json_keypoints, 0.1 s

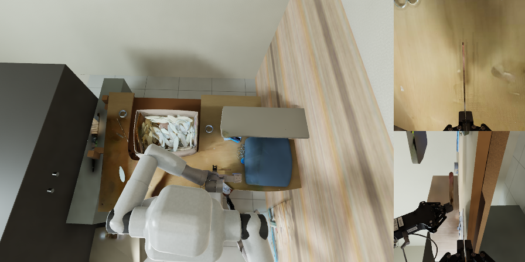R 119 -211 9, 93 35 -1, -1 0 -100, 2. L 267 -138 33, 41 -9 -91, -91 -4 -41, 1. Camera 63 -46 1204, 36 2 -93, 4 -100 -1
{"right": {"points": [7.2, -254.0, 10.0, 119.5, -211.5, 19.8, 119.2, -211.4, -1.8]}, "left": {"points": [218.1, -126.3, 141.6, 257.9, -138.0, 28.5, 276.6, -137.2, 36.9]}}

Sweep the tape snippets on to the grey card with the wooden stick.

{"right": {"points": [12.1, -254.0, 9.5, 124.7, -212.2, 18.2, 124.4, -212.1, -1.8]}, "left": {"points": [218.9, -125.4, 138.9, 259.7, -137.0, 26.2, 277.9, -136.3, 34.5]}}
